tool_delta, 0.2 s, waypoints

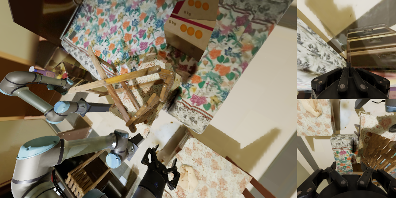R -44 454 -191, 25 88 40, -82 -3 58, 87. L -1488 1003 455, -20 76 62, -95 1 -32, 0. Camera 1458, -27 96 10, 96 27 0

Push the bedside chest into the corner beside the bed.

R500500500500500500501 L502503495501500501500
